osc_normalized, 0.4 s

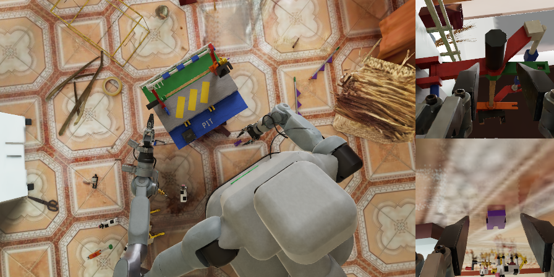R 178 -101 11, -2 71 -70, -100 -3 0, 50. L 476 198 412, 74 -67 11, -14 0 99, 34. Camera 223 91 1533, 4 -3 -100, -56 -83 0

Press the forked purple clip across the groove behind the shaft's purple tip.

[0.000, 0.000, 0.000, 0.000, 0.000, 0.000, 1.00, 0.000, 0.000, 0.000, 0.000, 0.000, 0.000, 0.31]
